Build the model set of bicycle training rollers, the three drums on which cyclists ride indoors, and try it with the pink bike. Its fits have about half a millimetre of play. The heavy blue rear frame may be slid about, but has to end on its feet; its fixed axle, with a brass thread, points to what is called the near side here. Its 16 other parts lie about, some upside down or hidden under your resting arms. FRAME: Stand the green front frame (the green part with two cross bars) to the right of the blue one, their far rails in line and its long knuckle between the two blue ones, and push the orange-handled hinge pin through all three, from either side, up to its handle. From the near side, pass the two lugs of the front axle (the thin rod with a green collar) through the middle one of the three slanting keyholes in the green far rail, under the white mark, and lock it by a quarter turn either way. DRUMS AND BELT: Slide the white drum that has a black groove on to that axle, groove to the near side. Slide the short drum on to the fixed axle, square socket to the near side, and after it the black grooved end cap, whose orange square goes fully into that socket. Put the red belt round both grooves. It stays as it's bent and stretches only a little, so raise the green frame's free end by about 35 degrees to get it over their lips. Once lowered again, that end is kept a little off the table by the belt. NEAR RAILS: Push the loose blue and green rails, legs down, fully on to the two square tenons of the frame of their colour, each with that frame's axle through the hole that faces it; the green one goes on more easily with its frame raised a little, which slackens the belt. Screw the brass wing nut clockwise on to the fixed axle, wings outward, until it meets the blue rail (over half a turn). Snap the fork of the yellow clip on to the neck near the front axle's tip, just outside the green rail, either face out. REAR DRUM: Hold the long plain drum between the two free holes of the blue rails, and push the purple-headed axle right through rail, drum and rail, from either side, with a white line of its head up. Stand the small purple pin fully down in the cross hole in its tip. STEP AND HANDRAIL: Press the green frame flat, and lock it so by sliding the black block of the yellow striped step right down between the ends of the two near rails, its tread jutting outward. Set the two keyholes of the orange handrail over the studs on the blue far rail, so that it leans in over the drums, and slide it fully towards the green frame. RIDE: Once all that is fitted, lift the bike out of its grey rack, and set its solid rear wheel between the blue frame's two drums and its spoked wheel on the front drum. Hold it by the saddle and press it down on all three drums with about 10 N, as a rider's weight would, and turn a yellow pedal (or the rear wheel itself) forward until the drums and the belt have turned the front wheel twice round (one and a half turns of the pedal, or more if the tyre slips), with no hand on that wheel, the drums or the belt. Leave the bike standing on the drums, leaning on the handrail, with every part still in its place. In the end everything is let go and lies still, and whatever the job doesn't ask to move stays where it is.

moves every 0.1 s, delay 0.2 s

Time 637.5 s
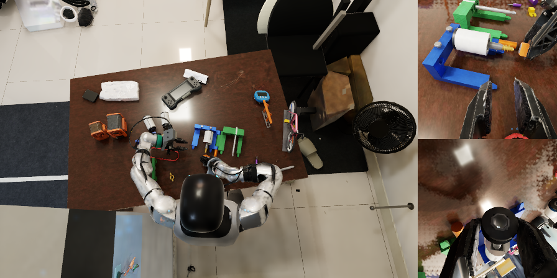C572 R490766313462580547416449517037e552720286 L470756325592540495496498400026e433716289

R495497498 L496497506503498501500
R495497499 L495496507503498501500
R495497499 L496496506503498501500
R495497498 L496496506503498501500
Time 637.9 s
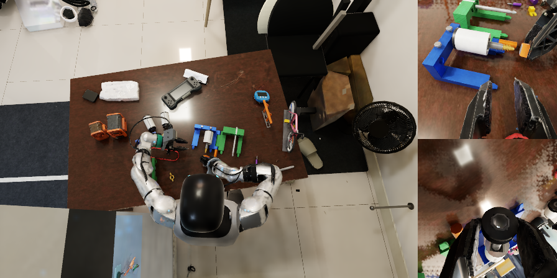C572 R490766312462580547416449518037e552720286 L470756325592540495496498400026e433716289

R495496498 L496496506503498500500
R495496498 L496496506503498501500
R494496498 L496496507504497501500
R494496498 L497495507503498500500
